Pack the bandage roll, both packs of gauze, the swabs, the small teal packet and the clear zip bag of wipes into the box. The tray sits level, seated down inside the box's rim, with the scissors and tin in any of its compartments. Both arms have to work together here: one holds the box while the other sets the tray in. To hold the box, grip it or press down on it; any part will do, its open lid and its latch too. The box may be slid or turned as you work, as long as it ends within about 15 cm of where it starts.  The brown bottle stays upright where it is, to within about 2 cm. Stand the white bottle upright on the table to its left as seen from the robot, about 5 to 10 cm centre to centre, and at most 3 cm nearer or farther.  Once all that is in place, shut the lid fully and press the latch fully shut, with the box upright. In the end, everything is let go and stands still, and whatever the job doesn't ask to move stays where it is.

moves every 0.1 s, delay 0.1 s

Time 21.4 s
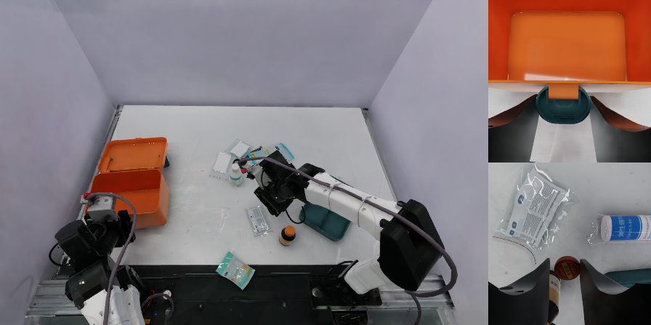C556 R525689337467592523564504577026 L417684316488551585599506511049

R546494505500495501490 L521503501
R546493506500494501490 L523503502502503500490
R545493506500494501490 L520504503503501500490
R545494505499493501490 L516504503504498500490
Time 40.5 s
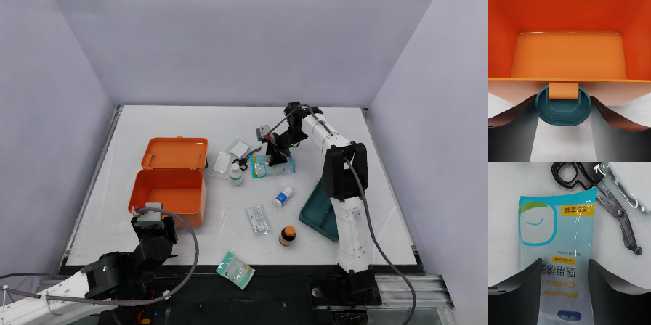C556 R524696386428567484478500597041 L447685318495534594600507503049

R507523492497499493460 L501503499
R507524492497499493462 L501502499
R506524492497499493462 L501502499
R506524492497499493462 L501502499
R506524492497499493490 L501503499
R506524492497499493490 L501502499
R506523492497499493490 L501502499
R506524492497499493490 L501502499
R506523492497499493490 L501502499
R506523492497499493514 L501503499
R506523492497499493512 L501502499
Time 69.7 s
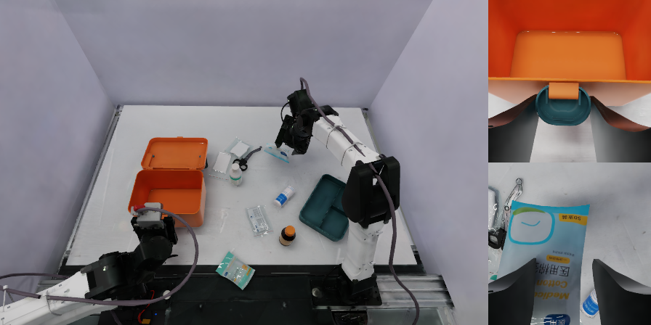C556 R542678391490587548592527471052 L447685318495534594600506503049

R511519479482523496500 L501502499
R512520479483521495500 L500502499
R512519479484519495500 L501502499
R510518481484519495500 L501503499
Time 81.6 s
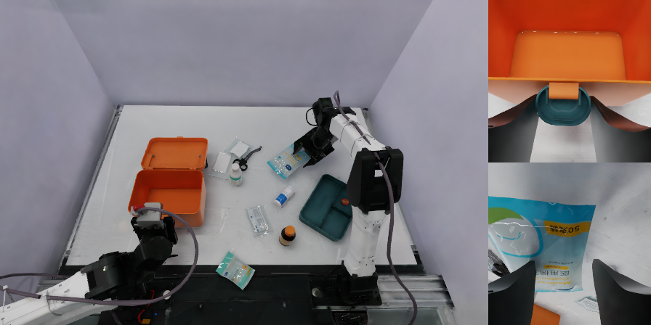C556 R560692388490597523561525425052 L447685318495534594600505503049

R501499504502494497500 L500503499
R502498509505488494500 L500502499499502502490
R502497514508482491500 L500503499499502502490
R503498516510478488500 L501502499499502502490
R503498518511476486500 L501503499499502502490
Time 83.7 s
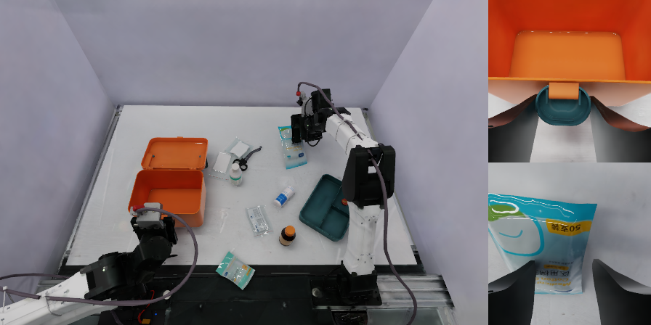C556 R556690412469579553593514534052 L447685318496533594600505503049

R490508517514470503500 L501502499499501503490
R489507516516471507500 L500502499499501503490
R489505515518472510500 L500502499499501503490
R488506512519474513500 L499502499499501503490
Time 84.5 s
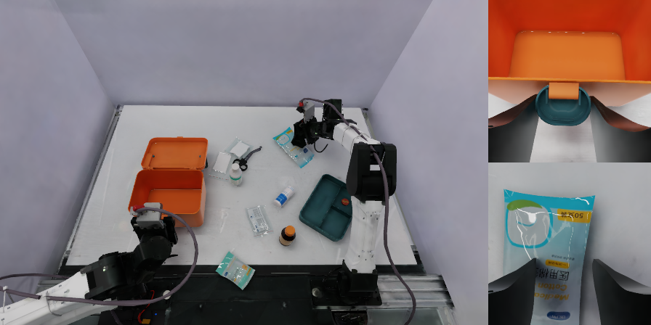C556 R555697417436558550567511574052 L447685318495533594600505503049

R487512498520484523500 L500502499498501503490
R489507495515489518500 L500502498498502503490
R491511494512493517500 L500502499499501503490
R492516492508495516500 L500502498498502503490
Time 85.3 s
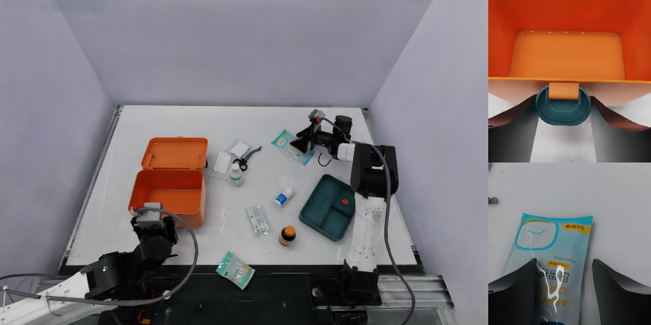C556 R555697417414518548550504587052 L447685318495533594600505503049

R496530485499500513500 L499502499498501503490
R497532484497500513500 L499502499498501503490
R496532484494501510500 L500502498498502503490
R496532484490501507500 L500502498499502503490
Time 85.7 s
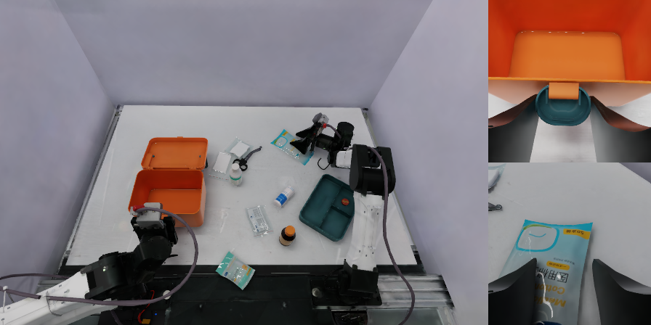C556 R555697417412504547547500588052 L447685318495533594600505503049

R496533484488501504500 L500502498499502503490
R496533484487501503500 L500502498498502503490
R496533484487501503500 L499502499498501503490
R496534484486501503500 L499502499499501503490
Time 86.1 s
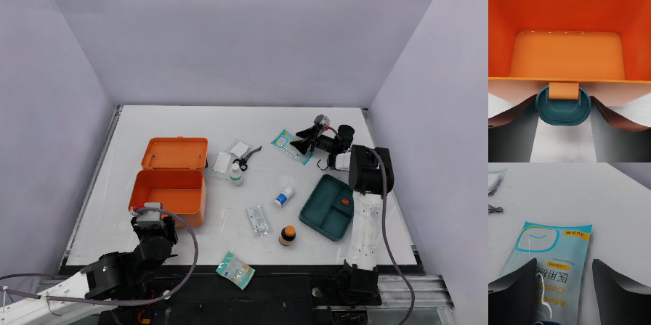C556 R555697416412501548548499588052 L447685318495533594600505503049

R496533485486500502500 L500502498499502503490
R495533486486500502500 L500502498498502503490
R495533486486500502500 L500502498498502503490
R495533485486500502500 L499502498498501503490
R495533485486500502500 L500502498498502503490
R495533485486500502500 L500502498499502503490
R493536487486500502500 L500502498499502503490
R490539489486499502500 L500502498498502503490
R488542491486499502500 L499502499498501503490
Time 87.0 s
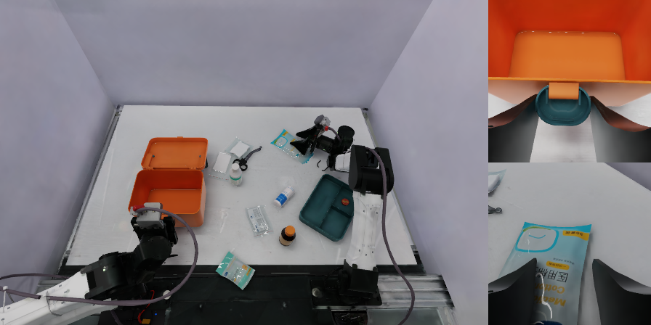C556 R556697416413500548548499587052 L447685318495533594600505503049

R487545493486500502500 L499502499498501503490
R487546494486500501500 L500502498499502503490
R487548494486501501500 L500502498498502503490
R488547492485501500500 L500502498498502503490
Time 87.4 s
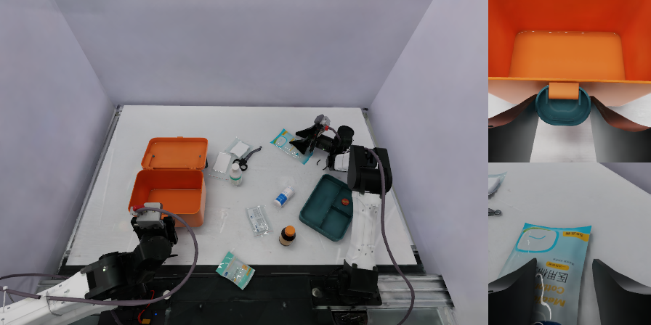C556 R555697418412498547547498588052 L447685318495533594600505503049

R489547490485501500500 L500502498498502503490
R489548489484502500500 L500502498498502503490
R489547489484502500500 L500502498499502503490
R491536490484501501500 L500502498499502503490
R494526492484501501500 L500502498498502503490
R495515493485501501500 L499502499498501503490
R497505495485500502500 L499502499499501503490
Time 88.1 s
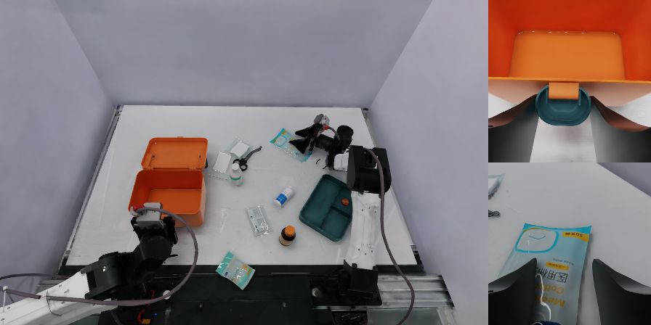C556 R555697418412498547547499588052 L447685318495533594600505503049

R498494495486500502500 L500502498499502503490
R499482496488499502500 L500502498498502503490
R497470496491499502500 L500502498498502503490
R496457497494499501500 L499502499498501503490
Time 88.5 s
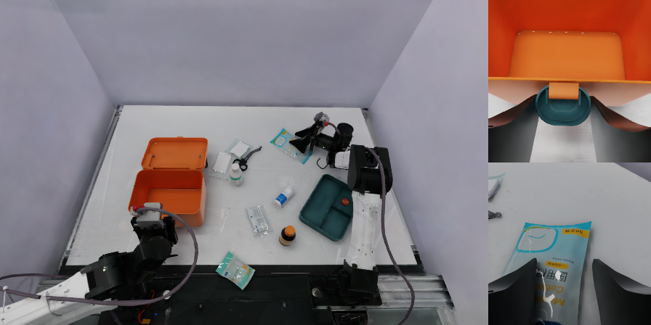C556 R555697418412502548548508587052 L447685318495533594600505503049

R496457498 L500502498498502503490
R496459500 L500502498498502503490
R497465501504499500500 L500502498498502503490
R497472501504499500500 L500502498499502503490
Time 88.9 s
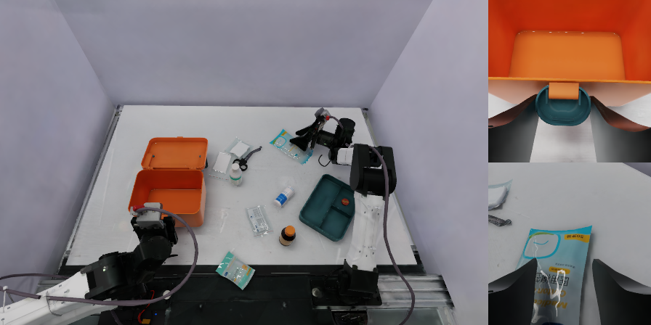C556 R555693418412505548548515586052 L447685318495533594600505503049

R497473501505499500500 L500502498499502503490
R497472502505499500500 L500502498498502503490
R497473502505499500500 L499502499498501503490
R497477501505499500500 L499502499499501503490
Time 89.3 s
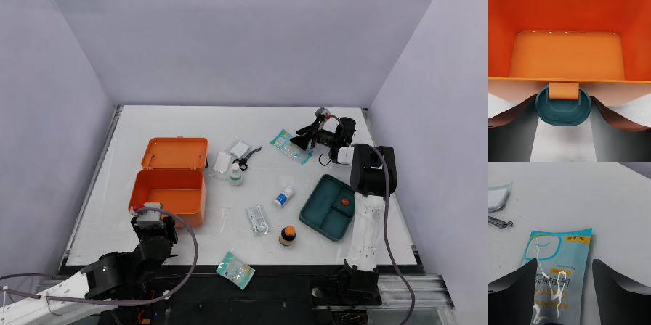C556 R555691418412505548548515587052 L447685318495533594600505503049

R498486500503499500500 L500502498498502503490
R499497500 L500502498498502503490
R499503500 L500502498498502503490
R499504499 L500502498499502503490
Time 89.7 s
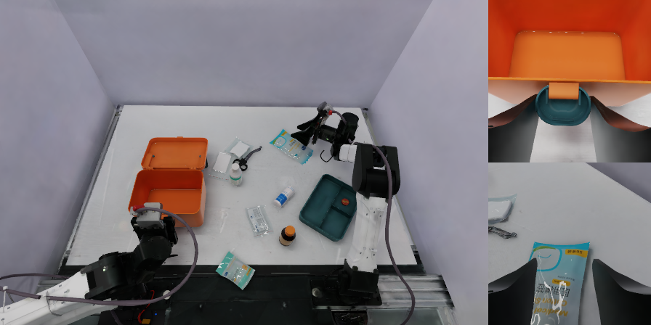C556 R555685418412503548548511587052 L447685318495533594600505503049

R499504500 L500502498499502503490
R500504500 L500502498498502503490
R500504500 L499502499498501503490
R500504500 L499502499498501503490
R500504500 L500502498499502503490
R500504501 L500502498499502503490
R500504500 L500502498498502503490
R500504500 L499502499498501503490
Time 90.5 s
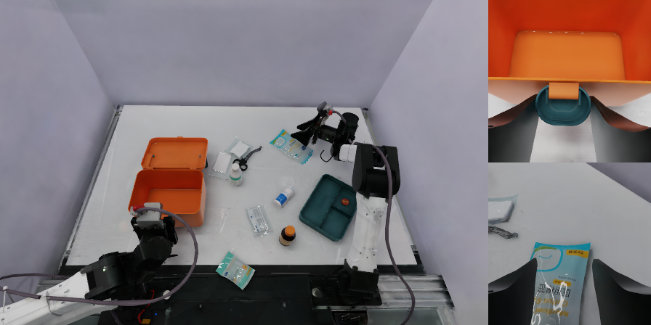C556 R555685418412503547547511587052 L447685318495533594600505503049

R500504500 L499502499498501503490
R500504500 L500502498499502503490
R500504500 L500502498499502503490
R500504500 L500502498498502503490
R500503500 L499502499498501503490
L499502499499501503490
L500502498499502503490
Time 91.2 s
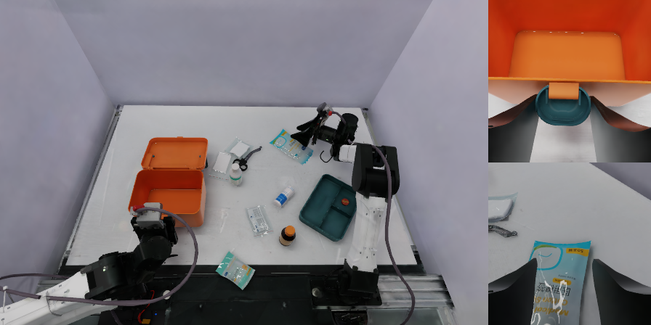C556 R555686418412503547547512587052 L447685318495533594600504503049

L500502498498502503490
L500502498498502503490
R499500497500503493534 L499502498499502503490
R497500494499505486534 L500502498498502503490
R496500491499508479524 L500502498498502503490
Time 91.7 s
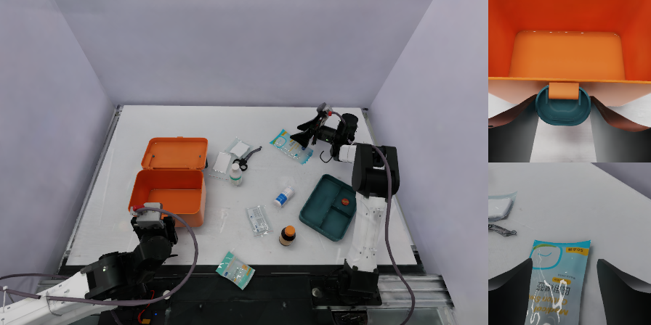C556 R555688418412505548548511587073 L447685318495533594600504503049

R493494487499509474500 L500502498498502503490
R494490485501510471500 L500502498499502503490
R497494484500511469500 L500502498499502503490
R500503483498512469500 L500502498499502503490
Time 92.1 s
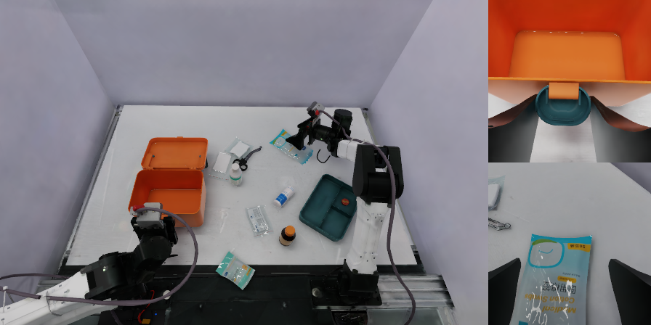C556 R550686416419522554555500583086 L447685318495533594600504503049

R503507483496512470500 L499502499498501503490
R505508484496509476500 L499502499499501503490
R507506484497509478500 L499502499499501503490
R508502485498509478500 L500502498499502503490
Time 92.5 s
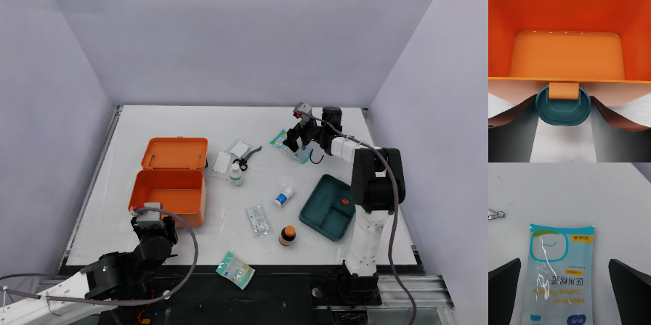C556 R547687413431541560561487578086 L447685318495533594600504503049

R507499485499508478500 L499502499499501503490
R504495486500507480500 L499502499498501503490
R504493486500506482500 L499502499498501503490
R507494488500505486500 L500502498499502503490
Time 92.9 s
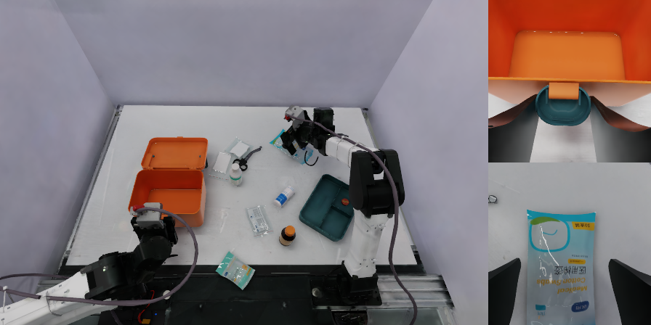C556 R546689411443552563562477575086 L447685318495533594600504503049

R508495490500504490500 L500502498499502503490
R508494491500502494500 L500502498499502503490
R506493492500501496500 L499502499498501503490
R504492492501500497500 L499502499499501503490
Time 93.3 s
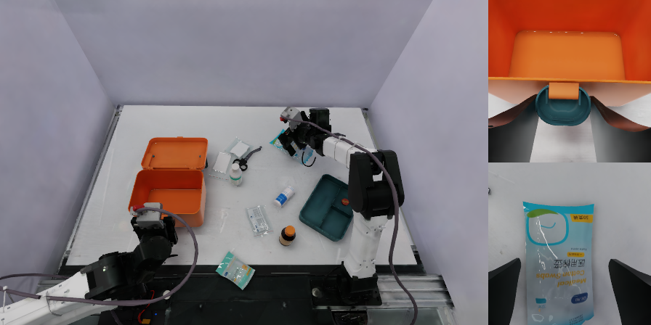C556 R546690410449557565563473573086 L447685318495533594600504503049

R504491493501500497500 L499502499499501503490
R503491494 L500502498498502503490
R501492497 L499502499499501503490
R500497498 L500502498499502503490
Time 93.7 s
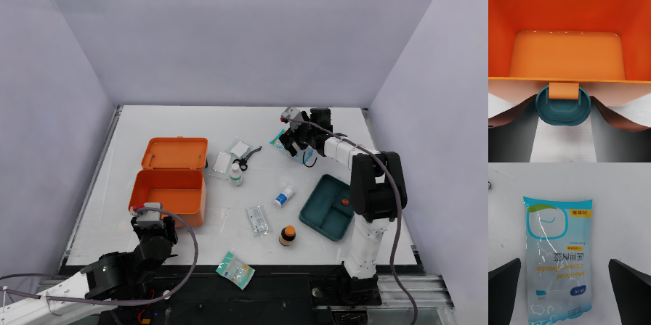C556 R547687409451557566562471572086 L447685318495533594600504503049

R500503498 L500502498498502503490
R499505498 L500502498498502503490
R499504499 L499502499499501503490
R499503500 L500502498499502503490
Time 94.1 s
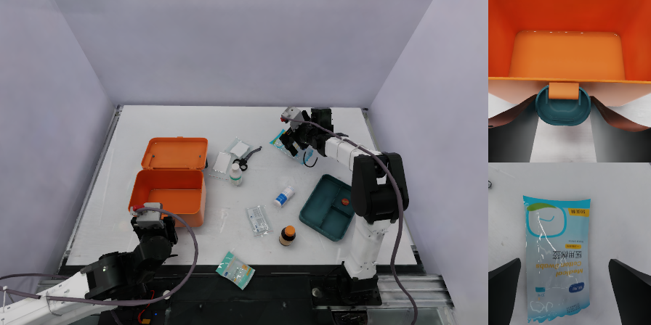C556 R548687408451558565562471572086 L447685318495533594600504503049

R498502501 L500502498499502503490
R499502501 L499502499499501503490
R499502501 L499502499498501503490
R499502501 L499502499499501503490
R499502501 L500502498499502503490
R499502501 L500502498499502503490
R500502501 L499502499499501503490
R500502501 L499502499499501503490
L499502499499501503490
L499502499499502503490
L499502499498501503490
L500502498498502503490
R502504503495500505500 L500502498499502503490
R503507505489499510500 L500502498499502503490
R504507507484499516500 L500502498499502503490
R507505507480499520500 L499502499499501503490
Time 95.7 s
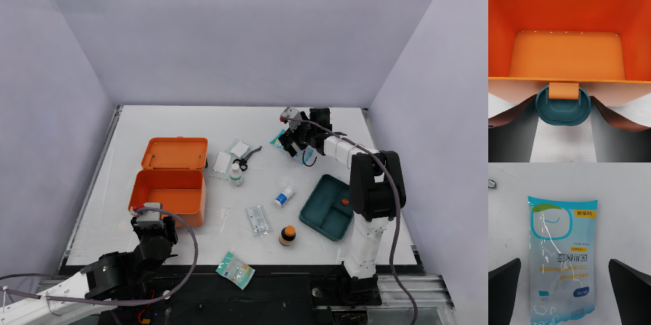C556 R546690409448559562561476575086 L447685318495533594600504503049

R510504504478500522500 L499502499499501503490
R507506501476499523500 L499502499499501503490
R503509496476498522500 L499502499498501503490
R500512493477498521500 L499502499499501503490
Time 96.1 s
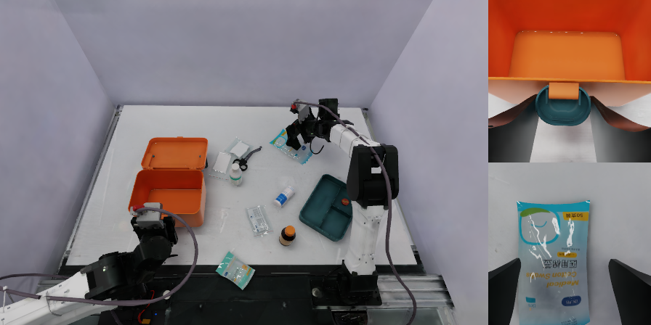C556 R551691416439559552564498577086 L447685318495533594600504503049

R498513489482498516500 L500502498499502503490
R498512488487499512500 L500502498499502503490
R498511489492499508500 L499502499498502503490
R498508494495500506500 L499502499498501503490
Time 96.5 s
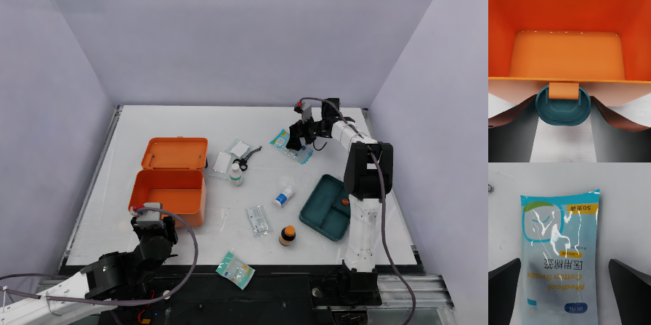C556 R551697415431559542562517577086 L447685318495533594600504503049

R500507495497500505500 L499502498499502503490
R501506496497501505500 L500502498499502503490
R501504496497501504500 L500502498499502503490
R499503493497501504500 L499502499499501503490
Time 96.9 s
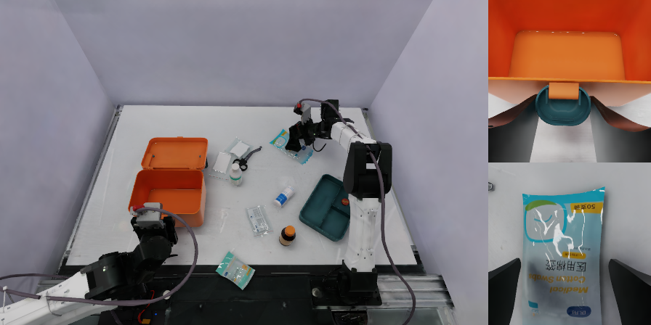C556 R551698415430558542561518577086 L447685318495533594600504503049

R497503491497500504500 L499502499499501503490
R496503490497500504500 L499502499499501503490
R495499490498500504500 L499502499499501503490
R494499487497501503500 L499502499499501503490
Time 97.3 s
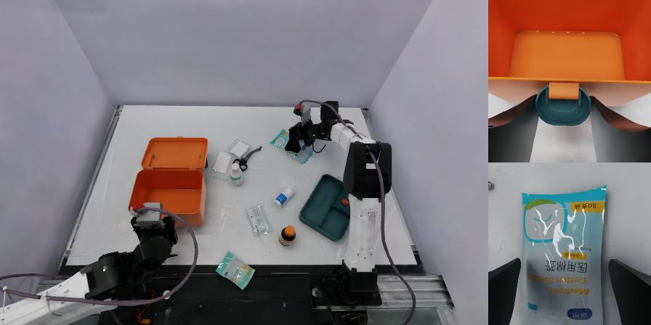C556 R551699415430558542561518577086 L447685318495533594600504503049

R494499484496501503500 L499502499499501503490
R494499483494501503500 L499502499499501503490
R494498484493501503500 L499502499499501503490
R494498484493501503500 L499502499499501503490
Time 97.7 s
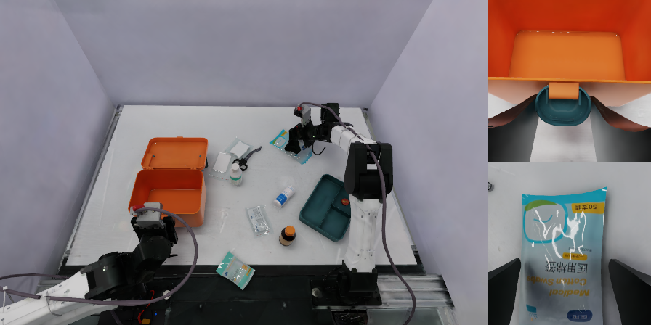C556 R551699415430556544561516578086 L447685318495533594600504503049

R494499484493501503500 L499502499499501503490
R495498484493501503500 L499502499499501503490
R495498484492501503500 L499502499499501503490
R494498484492501503500 L499502499499501503490
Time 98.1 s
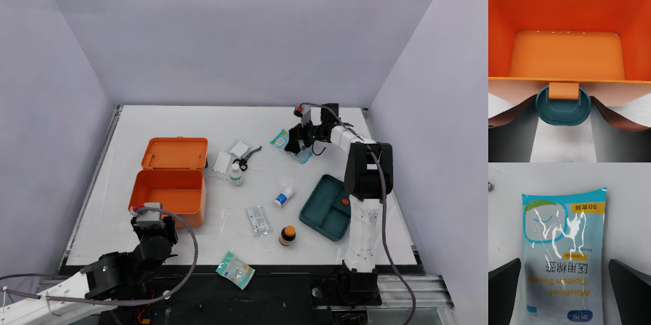C556 R550699415430556544561516577086 L447685318495533594600504503049

R495499486493501502500 L499502499499501503490
R496499489494500502500 L499502499499501503490
R498500493496500501500 L499502499499501503490
R500500497 L499502499499501503490
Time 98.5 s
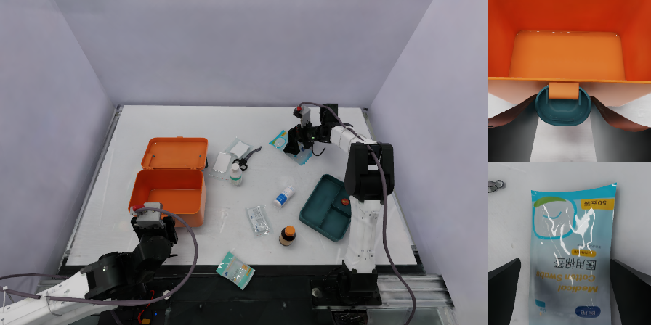C556 R549699412429557542562521576086 L447685318495533594600504503049

L499502499499501503490
L499502499499501503490
L499502499499501503490
L499502499499501503490
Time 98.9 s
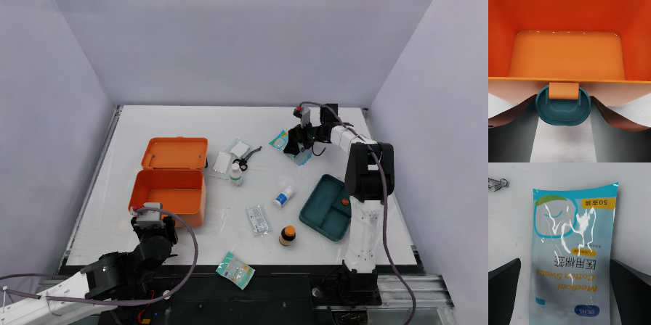C556 R549699411429557541562523576086 L447685318495533594600504503049

R500504500506500495500 L499502499499501503490
R500506500511500491500 L499502499499501503490
R500506500511500491500 L499502499499501503490
R501508504513500488500 L499502499499501503490
R503510508515501487500 L499502499499501503490
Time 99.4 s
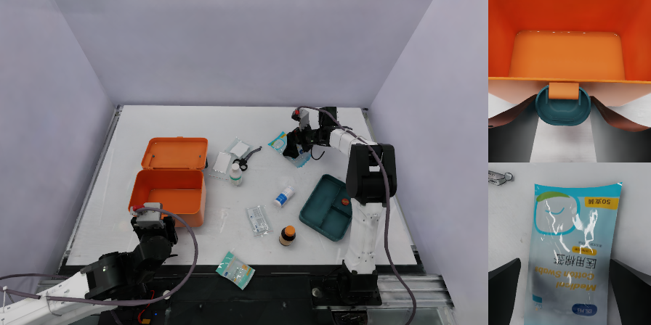C556 R548699408430558543562518577086 L447685318495533594600504503049

R504510509514501488500 L499502499499501503490
R505508510511501490500 L499502499499501503490
R505506510508501493500 L499502499499501503490
R506506509506501495500 L499502499499501503490
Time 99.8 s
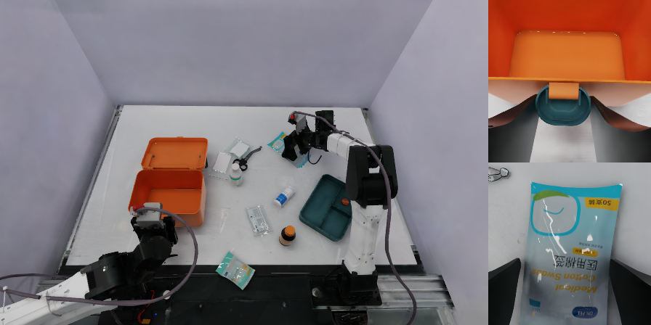C556 R547701408434559547562508578086 L447685318495533594600504503049

R506506509506501495500 L499502499499501503490
R506506508505501495500 L499502499499501503490
R506505509505501495500 L499502499499501503490
R506505508505501496500 L499502499499501503490
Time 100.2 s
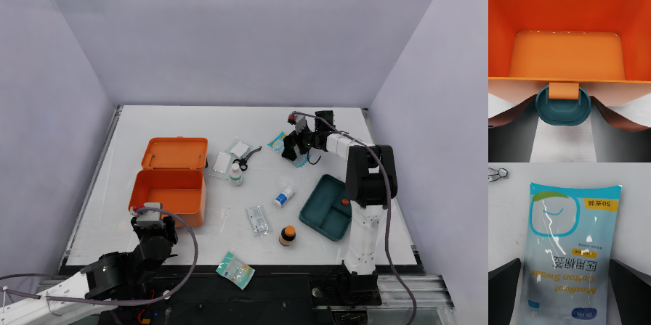C556 R547701408434559547562507578086 L447685318495533594600504503049

R506505508505501496500 L499502499499501503490
R506505507505501496500 L499502499499501503490
R505504506504501496500 L499502499499501503490
R505504505503501496500 L499502499499501503490
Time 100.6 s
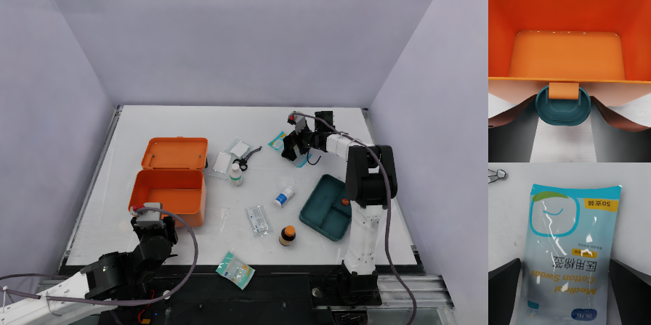C556 R547701409434558548562505578086 L447685318495533594600504503049

R505504505502501496500 L499502499499501503490
R505504505502501496500 L499502499499501503490
R505505505502501496484 L499502499499501503490
R505504505502501497484 L499502499499501503490
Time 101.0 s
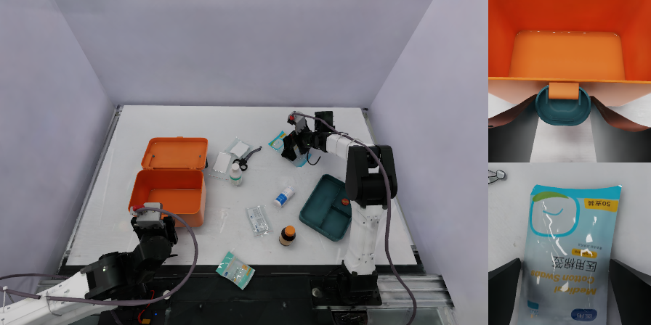C556 R547701409434558548562505578082 L447685318495533594600504503049

R506505504502501497488 L499502499499501503490
R506506502501501497495 L499502499499501503490
R506506502501501497495 L499502499499501503490
R506506502501501497495 L499502499499501503490
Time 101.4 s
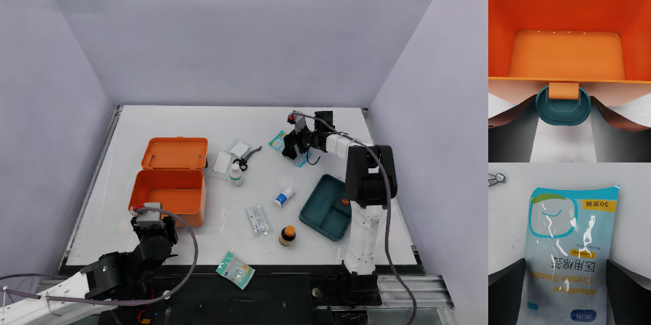C556 R547700409435557549562504578075 L447685318495533594600504503049

R506506502501501497505 L499502499499501503490
R506506502500501497500 L499502499499501503490
R506506502500501497500 L499502499499501503490
R506506502500501497500 L499502499499501503490
R506506502500501497500 L499502499499501503490
R506506502500501497500 L499502499499501503490
R506506502500501497500 L499502499499501503490
R506506502500501497500 L499502499499501503490
R505499502500501497490 L499502499499501503490
R504492501500501498490 L499502499499501503490
R503486501500501499504 L499502499499501503490
R502480500 L499502499499501503490
R501479500 L499502499499501503490
